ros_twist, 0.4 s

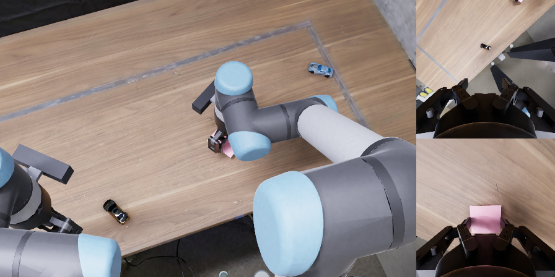R 485 -170 43, 0 0 -100, 52 -85 0, 72. L 323 243 315, 0 -1 -100, -69 -72 1, 85. Camera 36 49 1135, 39 -14 -91, -34 -94 0

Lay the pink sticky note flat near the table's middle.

right_twist: {linear: {x: 0.170, y: 0.188, z: 0.017}, angular: {x: 0.00, y: -0.01, z: 1.21}}
right_gripper: {position: 0.062}
left_twist: {linear: {x: 0.000, y: 0.000, z: 0.000}, angular: {x: 0.00, y: 0.00, z: 0.00}}
left_gripper: {position: 0.085}
